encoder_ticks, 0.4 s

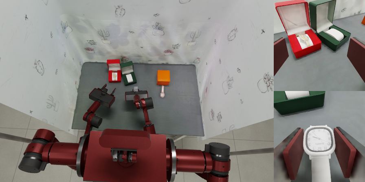R joints 112 -120 -102 -81 -30 70 10, 492 -11 65, 64 7 -77, 12 -99 0, 33. L joints -68 -107 130 -131 26 53 5, 470 176 150, 86 -35 -38, -38 -92 -1, 70. Camera -16 -35 1300, 38 1 -92, 5 -100 1
3325,685,882,1129,1710,2848,2156,33,1275,828,3528,554,2347,2646,2108,70

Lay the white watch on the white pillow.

3418,709,922,1206,1849,2838,2017,27,1275,828,3528,554,2347,2646,2108,69
